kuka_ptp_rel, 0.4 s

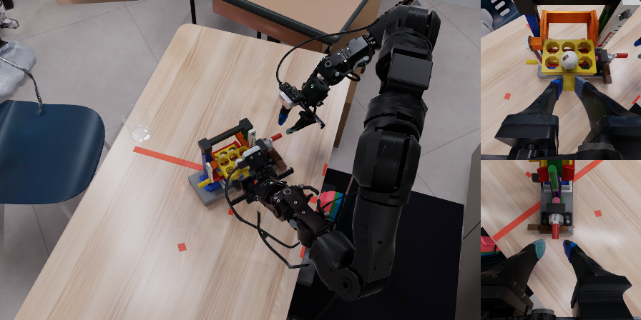R joints -1 61 -45 104 35 9 -18, 219 -133 107, 43 49 -76, 77 -64 1, 31. L joints 6 -44 34 109 -31 -1 24, 261 74 154, 61 -53 -59, -65 -76 1, 17. Camera 99 646 1151, 16 -52 -84, -95 -30 0

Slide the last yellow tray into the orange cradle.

R: GRIP(30.3)
L: PTP_REL {A1 -2.64, A2 2.23, A3 0.95, A4 -1.26, A5 0.45, A6 -0.10, A7 1.83}
L: GRIP(0.0)
